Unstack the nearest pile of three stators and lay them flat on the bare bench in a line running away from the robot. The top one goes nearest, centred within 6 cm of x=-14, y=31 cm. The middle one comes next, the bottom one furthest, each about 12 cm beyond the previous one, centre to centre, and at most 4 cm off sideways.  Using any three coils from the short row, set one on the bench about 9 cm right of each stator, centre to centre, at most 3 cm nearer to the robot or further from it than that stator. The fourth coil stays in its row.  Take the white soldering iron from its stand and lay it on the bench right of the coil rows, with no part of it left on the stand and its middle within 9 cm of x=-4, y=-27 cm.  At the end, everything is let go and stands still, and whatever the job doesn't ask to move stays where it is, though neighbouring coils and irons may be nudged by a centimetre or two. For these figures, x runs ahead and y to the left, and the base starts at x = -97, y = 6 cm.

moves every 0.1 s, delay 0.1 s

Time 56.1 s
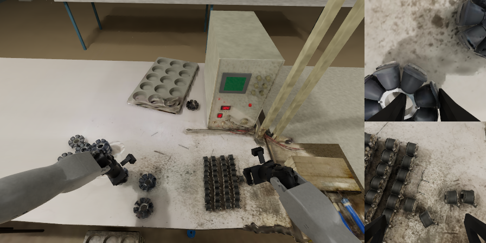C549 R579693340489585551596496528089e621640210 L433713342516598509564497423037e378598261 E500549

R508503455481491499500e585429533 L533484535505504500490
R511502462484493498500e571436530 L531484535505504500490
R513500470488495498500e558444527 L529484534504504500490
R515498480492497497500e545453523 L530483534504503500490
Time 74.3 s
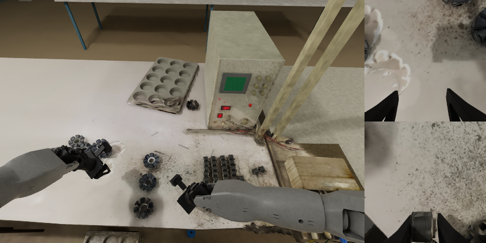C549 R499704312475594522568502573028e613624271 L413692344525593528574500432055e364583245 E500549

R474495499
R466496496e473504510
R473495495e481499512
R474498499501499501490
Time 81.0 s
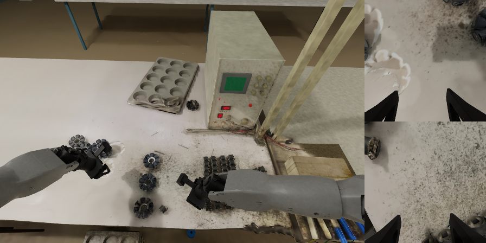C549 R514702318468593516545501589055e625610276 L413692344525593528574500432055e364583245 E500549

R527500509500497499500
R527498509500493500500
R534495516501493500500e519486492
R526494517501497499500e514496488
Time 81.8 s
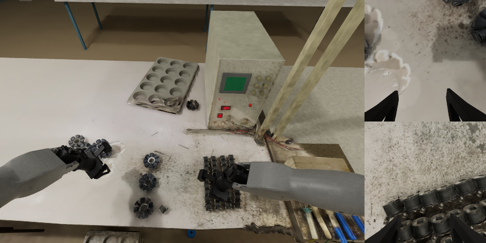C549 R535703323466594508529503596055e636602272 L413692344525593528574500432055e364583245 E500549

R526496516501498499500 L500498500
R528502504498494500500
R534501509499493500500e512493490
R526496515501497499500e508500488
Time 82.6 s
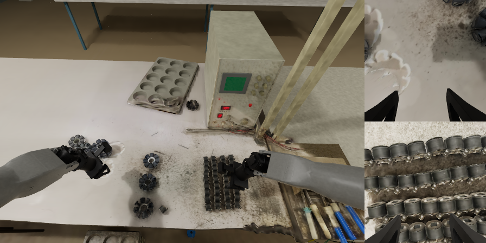C549 R556704331465594503514502599055e644598266 L413692344525593528574500432055e364583245 E500549

R526493517501497499500e505502490
R528500509499494500500
R533506503498493500500
R525502506500497499500
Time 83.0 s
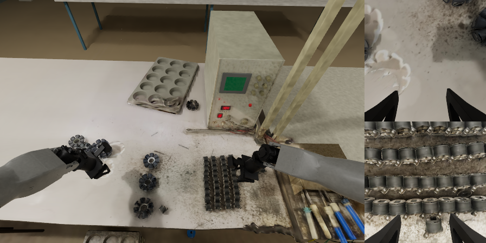C549 R567703337465594501506501600055e646597264 L413692344525593528574500432055e364583245 E500549

R527496513501497499500
R529495515500494500500e502498497
R532495516500493500500e501499497
R522500509500497500500
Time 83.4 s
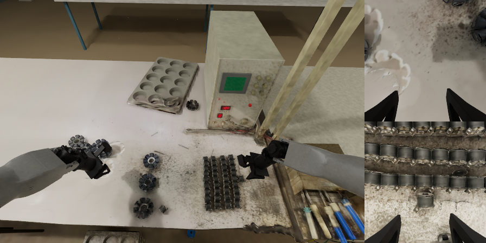C549 R578700344465594501499499600055e647596264 L413692344525593528574500432055e364583245 E500549

R524502504499496499500
R528500508499494500500
R533498514500493500500
R522496512501497499500
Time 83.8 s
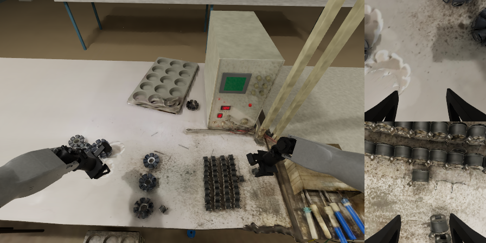C549 R589702346465594496491501600055e647595264 L413692344525593528574500432055e364583245 E500549

R521496512501496499500
R522497510500494500500
R525500511500495500500
R521498510500496500500e496502502
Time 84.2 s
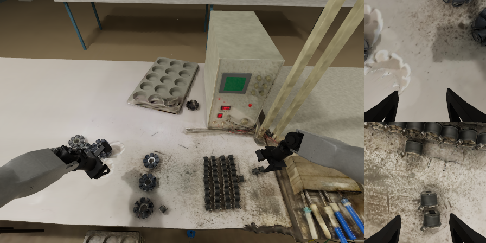C549 R600701351466594495484500599055e647594265 L413692344525593528574500432055e364583245 E500549

R512498506e497503501 L501498501
R504504504500498500500
R503510500499497500500
R501511500
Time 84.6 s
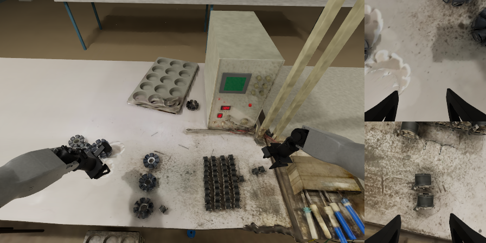C549 R604702353466594494481499598055e646595266 L413692344525593528574500432055e364583245 E500549

R502508500499498500500
R502507500 L500498500
R502506501 L500498500
R502506501500498500500
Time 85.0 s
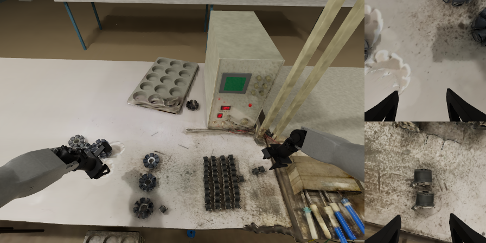C549 R605705354466594493479499598055e644596267 L413692344525593528574500432055e364583245 E500549

R501506500
R500504499
R499502498
R498501498
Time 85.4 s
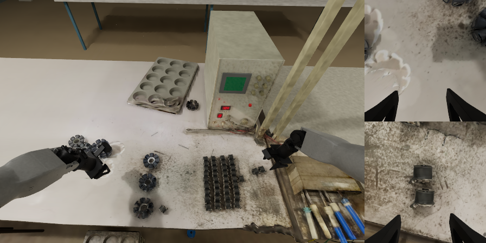C549 R606706354466594493478499598055e643597268 L413692344525593528574500432055e364583245 E500549

R498501499
R498500499
R498500498
hold
hold
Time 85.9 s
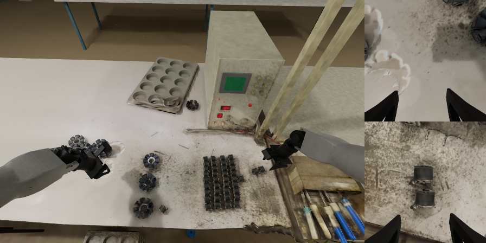C549 R606707354467594493478500598055e642598268 L413692344525593528574500432055e364583245 E500549

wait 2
R500498501
R501498501
R500498500
R499498500
L500498500
hold
R500498500
R500498500
R500498501
R501498500
R500498500
hold
R500498500
hold
R500498500
R496509499500504500500
R493517497500507501500
R491516495499506501500
R491514495498503500500
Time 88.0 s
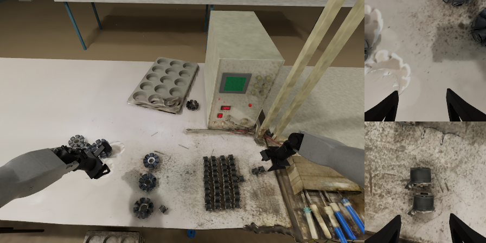C549 R604712352466594494483500599055e641600268 L413692344525593528574500432055e364583245 E500549

R494512498
R494509501
R494505500
R496505499
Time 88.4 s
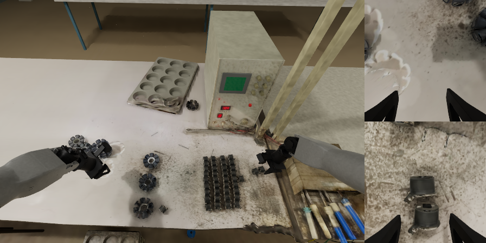C549 R602716353466594494485500599055e639602269 L413692344525593528574500432055e364583245 E500549

R497505499
R497506500
R496506499
R495506499
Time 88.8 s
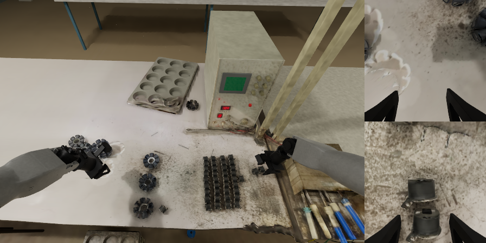C549 R602718353466594495485500599055e637604269 L413692344525593528574500432055e364583245 E500549

R496505498
R498502499500501501460
R499500499500501501460
R500499499500500500460
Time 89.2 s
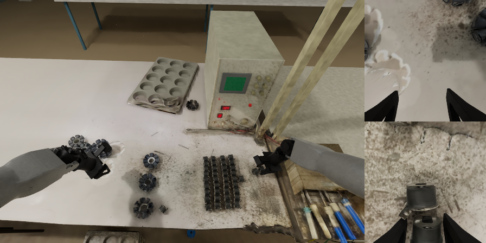C549 R601720352466594495486500599031e636605269 L413692344525593528574500432055e364583245 E500549

R500498500500500500470
R499497501500500500470
R500498500500500500470
R500498500
R500498500
R500498500
hold
R500498500
hold
hold
hold
hold
hold
R499498500
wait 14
R500480500
R501461500
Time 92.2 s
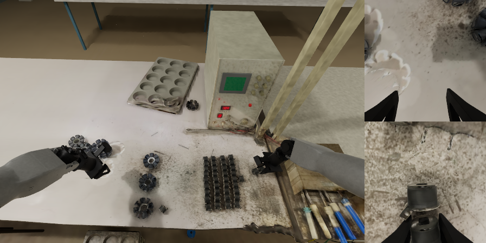C549 R600719351466594494485501599031e638603269 L413692344525593528574500432055e364583245 E500549

R493453501501501500490
R485453504502504500490
R473472499501504500490
R463489494500503501490
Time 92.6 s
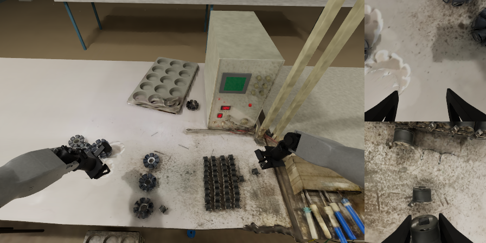C549 R593703352466594497490499600031e644598266 L413692344525593528574500432055e364583245 E500549

R459499492500503501490
R470500493
R471499494499502501490e494509499
R468498495499504500490e492510499
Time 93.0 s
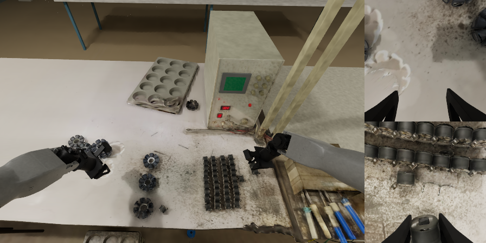C549 R581703350465594498493500600031e643599266 L413692344525593528574500432055e364583245 E500549

R463500493500504500490
R470501492
R469500493499502501490
R467499495500504500490
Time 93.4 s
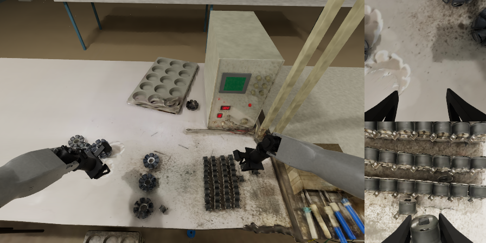C549 R570703348466594499498500600031e640603267 L413692344525593528574500432055e364583245 E500549

R463499495500504500490
R470498495
R468498495500502502490
R466498496500504501490
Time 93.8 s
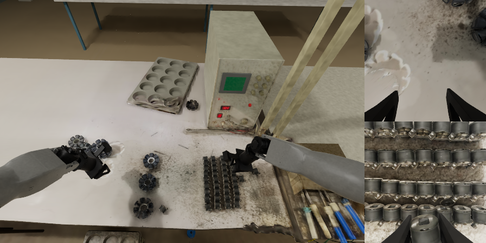C549 R557703347466594502504500600031e636606269 L413692344525593528574500432055e364583245 E500549

R463498494500504500490
R470498494
R468497494500502502490e487512500
R467498496500504501490e484514500
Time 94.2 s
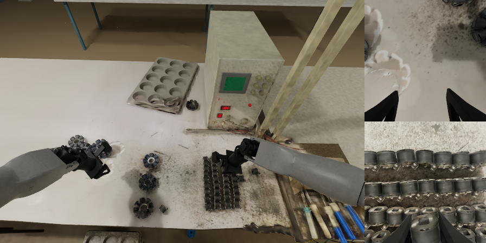C549 R546702346465594503508500600031e631610270 L413692344525593528574500432055e364583245 E500549

R462500493499504500490
R470501492
R468499493500501501490
R467498495501504501490
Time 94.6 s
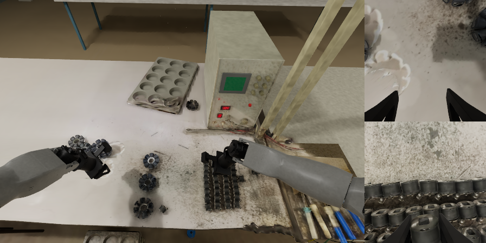C549 R535703344466594504512500599031e625615271 L413692344525593528574500432055e364583245 E500549

R463498494500505500490
R470499492
R467498493499501502490
R466497496500503501490
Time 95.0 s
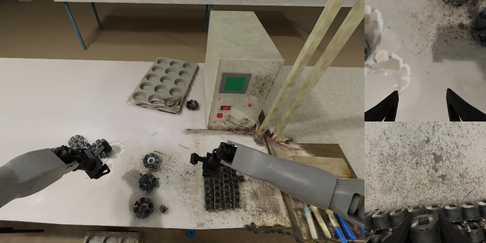C549 R523703342466594506517500599031e619619272 L413692344525593528574500432055e364583245 E500549

R462497495500504500490
R470498493 L500498500
R469499493500502501490
R468499496500504500490
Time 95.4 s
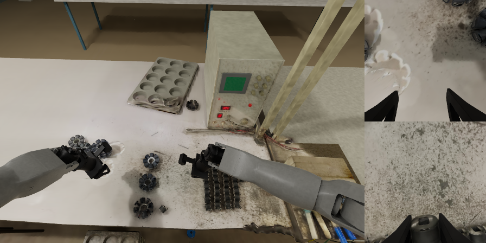C549 R510703341467594509523499597031e610624273 L413692344525593528574500432055e364583245 E500549

R463499494500505500490
R468498492
R468498491499502502490
R468499494499504501490
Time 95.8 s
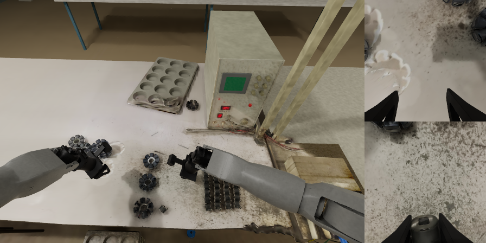C549 R498703340467594510528499596031e601628273 L413692344525593528574500432055e364583245 E500549

R463499496500504500490e472507503
R469499492e479502505
R470501493499502501490
R470505497500505500490
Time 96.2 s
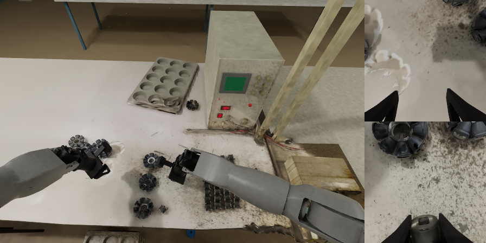C549 R486705337467594511533500594031e592630274 L413692344525593528574500432055e364583245 E500549

R469506499501504499490
R475511497
R485514500
R494518500
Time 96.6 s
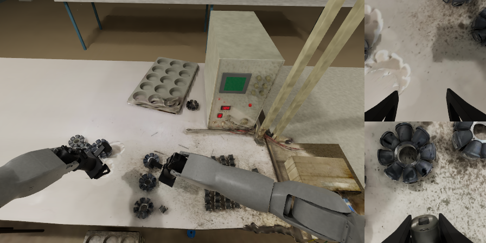C549 R477709337467594512535500594031e586630276 L413692344525593528574500432055e364583245 E500549

R500517498
R499512498e497494505
R497509499e498492508
R498504502
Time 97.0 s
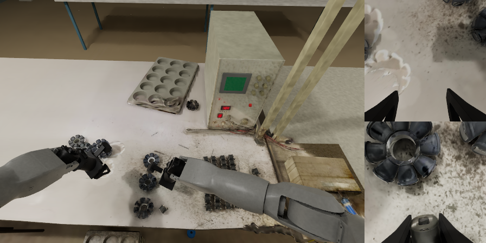C549 R478717334468594510535502594031e584631277 L413692344525593528574500432055e364583245 E500549

R498501507
R499503504
R499505501
R498505500e498493506
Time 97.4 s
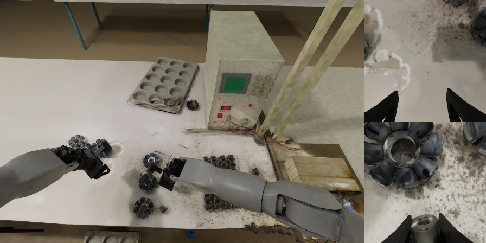C549 R478719337468594512535500594031e583630278 L413692344525593528574500432055e364583245 E500549

R498503499e499492508
R499499501
R500496504
R500498502
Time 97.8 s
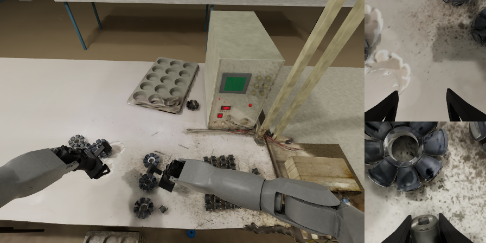C549 R478720336468594512535500594031e583629279 L413692344525593528574500432055e364583245 E500549

R499498501
R499498500
R499498500
R499498500 L500498501
R500498500
R500498500
R500498500 L499498500
R500498501
R500498501
R500498500
R500498500
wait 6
L500498501
hold
hold
L500498500
L500498500
R500498500500500500538
R500498500500500500538
R500498500500500500533
